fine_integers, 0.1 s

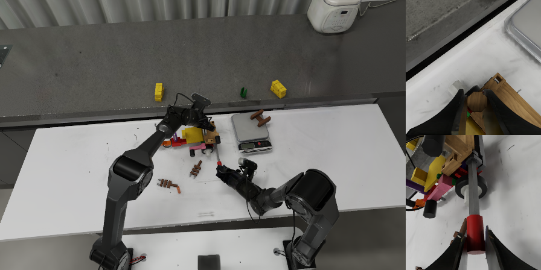R 296 -63 57, 74 52 -42, 8 -70 -71, 16. L 494 -7 101, 46 -38 -80, -64 -77 -1, 14. Camera -98 10 933, 53 -1 -85, -5 -100 -2
29606,-6325,5652,-21421,3200,-9996,1581,49389,-692,10098,26275,-9570,8803,1367

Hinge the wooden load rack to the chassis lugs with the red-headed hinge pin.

31403,-6205,5752,-21420,3251,-10045,0,49390,-708,10095,26259,-9594,8812,0
